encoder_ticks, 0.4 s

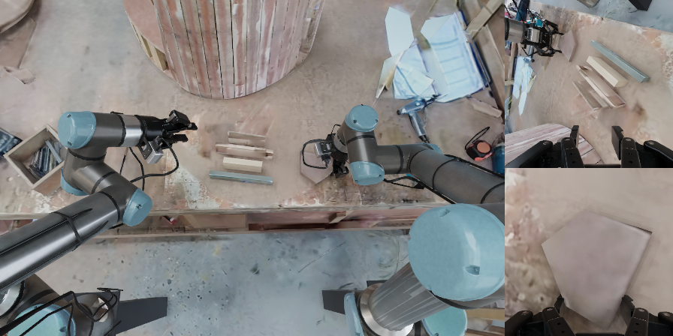R joints 91 -74 125 -140 -90 82, 460 -306 12, 0 0 -100, 99 16 0, 70. L joints 53 -85 127 -174 -107 -72, 491 148 213, 34 -62 -71, -33 63 -70, 45. Camera 78 0 985, 36 -3 -93, -4 -100 2
3085,1201,3469,453,1025,2985,70,2647,1080,3493,67,835,1232,45

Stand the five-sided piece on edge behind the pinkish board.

3077,1110,3376,676,1079,3038,29,2420,1157,3397,57,1035,1015,43
